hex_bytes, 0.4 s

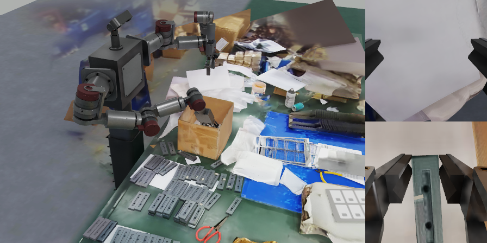R 170 1216 1676, 34 89 30, 87 -18 -45, 29. L 175 1041 2064, 3 100 -2, -35 0 -94, 82. Camera 1285, 0 56 83, 100 0 0

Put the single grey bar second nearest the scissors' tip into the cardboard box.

7A380A8DE81C7AA81D7F2800800800800800800023
